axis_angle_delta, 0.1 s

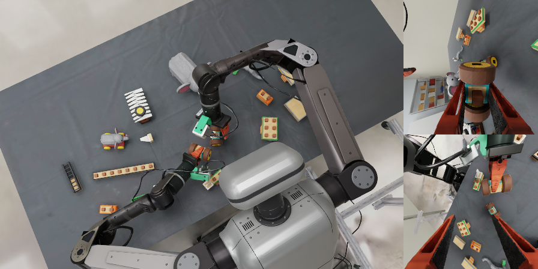R 322 -15 269, -52 11 -85, 78 46 -42, 65. L 303 64 156, 33 -80 -49, -46 32 -83, 31. Camera 151 139 1281, 18 -10 -98, -49 -87 0

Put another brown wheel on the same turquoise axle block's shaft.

right position: -0.1 0.1 0.1; gripper: 6.6
left position: 0.3 1.5 -1.0; rotation: 0.16 0.74 0.65 10.7; gripper: 1.9
